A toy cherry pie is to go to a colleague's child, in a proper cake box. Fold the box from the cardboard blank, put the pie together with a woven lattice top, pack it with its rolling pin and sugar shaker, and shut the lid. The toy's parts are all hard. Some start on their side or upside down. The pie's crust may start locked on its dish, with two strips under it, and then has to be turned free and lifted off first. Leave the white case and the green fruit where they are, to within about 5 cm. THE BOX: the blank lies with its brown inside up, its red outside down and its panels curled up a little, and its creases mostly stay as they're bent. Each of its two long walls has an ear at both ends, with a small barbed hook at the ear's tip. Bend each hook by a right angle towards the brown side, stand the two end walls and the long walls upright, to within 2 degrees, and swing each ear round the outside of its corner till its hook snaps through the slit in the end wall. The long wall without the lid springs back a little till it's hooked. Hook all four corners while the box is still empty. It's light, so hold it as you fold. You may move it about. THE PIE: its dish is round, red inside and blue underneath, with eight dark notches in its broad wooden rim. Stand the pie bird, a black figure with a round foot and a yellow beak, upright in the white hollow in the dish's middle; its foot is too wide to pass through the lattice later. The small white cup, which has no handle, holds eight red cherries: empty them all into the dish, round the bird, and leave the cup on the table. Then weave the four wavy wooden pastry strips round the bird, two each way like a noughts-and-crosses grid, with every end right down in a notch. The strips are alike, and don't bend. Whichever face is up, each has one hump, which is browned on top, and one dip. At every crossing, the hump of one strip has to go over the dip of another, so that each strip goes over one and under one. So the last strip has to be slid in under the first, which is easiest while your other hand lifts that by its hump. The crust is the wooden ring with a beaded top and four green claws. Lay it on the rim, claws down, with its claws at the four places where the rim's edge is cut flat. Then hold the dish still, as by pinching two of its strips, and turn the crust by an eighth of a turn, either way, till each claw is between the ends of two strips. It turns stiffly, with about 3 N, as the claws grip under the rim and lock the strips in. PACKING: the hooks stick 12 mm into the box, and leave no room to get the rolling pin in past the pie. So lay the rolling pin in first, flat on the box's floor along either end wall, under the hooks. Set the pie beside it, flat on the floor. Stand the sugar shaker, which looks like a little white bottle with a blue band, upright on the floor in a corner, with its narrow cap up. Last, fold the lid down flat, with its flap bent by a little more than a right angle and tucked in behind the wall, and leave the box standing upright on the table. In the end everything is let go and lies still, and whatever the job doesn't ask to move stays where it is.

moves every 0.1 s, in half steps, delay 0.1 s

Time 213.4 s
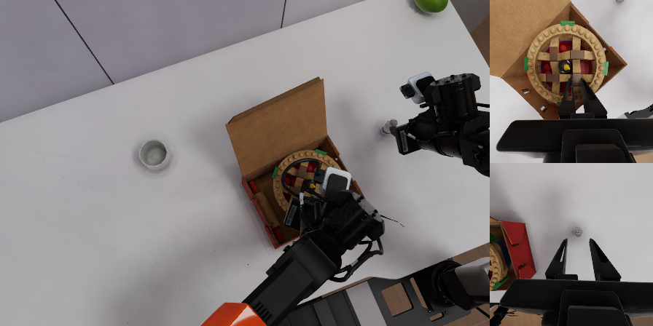C577 R577695317483588544593500536039 L535695280512583555596505472013

L494538500
L492528499
L488520497
L484510496
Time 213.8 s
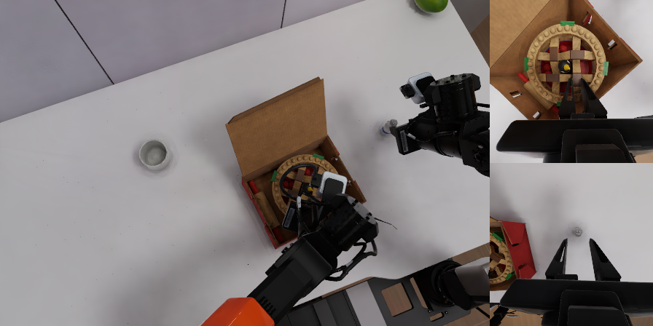C577 R577695317483588544593500536039 L534702279512583555596505472013

L483502495
L484498496
L490496498
L494498500499500497514
